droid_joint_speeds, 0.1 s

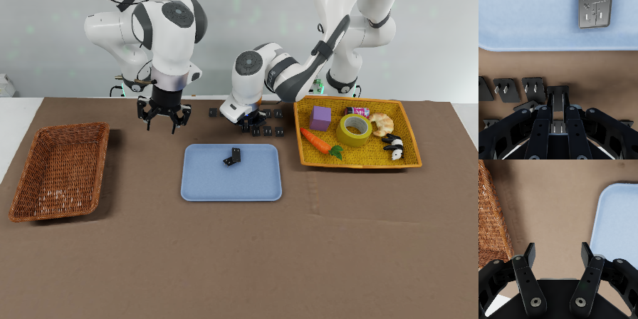R joints 7 -15 21 -131 -11 115 -150, 430 -243 180, 9 -28 -96, -3 96 -28, 66. L joints -5 13 -53 -125 1 124 -52, 291 11 39, -26 2 -97, -2 -100 -2, 15. Camera 1033 -45 868, -58 3 -81, 2 100 2

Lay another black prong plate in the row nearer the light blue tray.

[0.12, 0.00, -0.09, -0.04, -0.13, 0.04, -0.06, 0.25, -0.04, 0.05, 0.03, -0.02, 0.05, 0.06, -0.03, 1.00]
